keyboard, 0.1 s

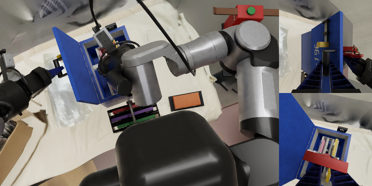R -90 864 267, -38 80 47, 78 1 62, 19. L -239 835 213, 47 62 63, 63 -74 25, 16. Camera 1110, 0 99 17, 100 0 0

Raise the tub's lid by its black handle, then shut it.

R> a1 r17 w1 x19 L> x16
